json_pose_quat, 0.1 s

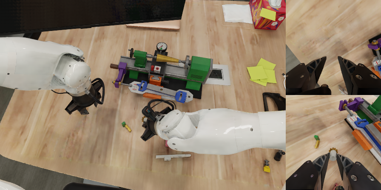R 355 -2 64, 38 39 -84, 82 -56 11, 19. L 352 211 133, -1 -2 -100, 83 -56 0, 35. Camera 81 -15 802, 47 6 -88, 13 -99 0
{"right": {"position": [0.355, -0.002, 0.064], "rotation": [0.085, -0.840, -0.463, -0.271], "gripper": 0.019}, "left": {"position": [0.352, 0.211, 0.133], "rotation": [0.005, 0.883, 0.470, -0.006], "gripper": 0.035}}

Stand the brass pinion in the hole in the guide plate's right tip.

{"right": {"position": [0.394, -0.037, 0.110], "rotation": [0.047, -0.838, -0.504, -0.202], "gripper": 0.000}, "left": {"position": [0.347, 0.154, 0.111], "rotation": [0.003, 0.904, 0.427, -0.011]}}
